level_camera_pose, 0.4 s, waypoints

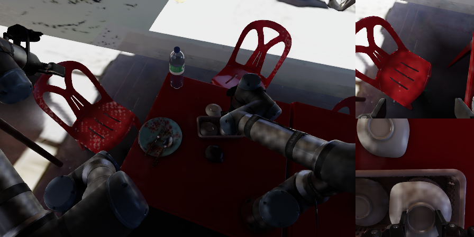R 277 891 519, 0 100 0, 100 0 2, 40. L -454 552 522, 2 88 48, 100 0 -4, 87. Camera 974, 1 85 52, 100 -1 0
R569723380500600500600500502040 L387638380502588548600500496087

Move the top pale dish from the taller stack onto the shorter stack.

R552721379500600500600500502028
